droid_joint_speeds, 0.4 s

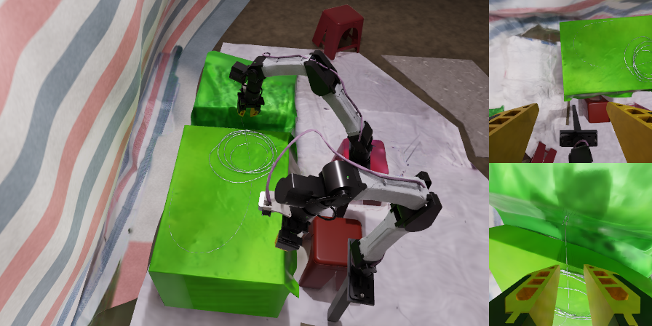R joints -18 133 110 -59 -7 54, 466 -356 37, 17 8 -98, -93 -32 -19, 32. L joints 14 77 98 -84 7 10, 272 275 302, 45 -2 -89, 2 -100 3, 94. Camera 283 762 1192, 10 -60 -80, -99 -17 0

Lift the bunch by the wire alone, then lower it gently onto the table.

[0.02, 0.15, -0.01, 0.16, 0.00, 0.08, 0.79, 0.00, 0.00, 0.00, 0.00, 0.00, 0.00, 0.00]
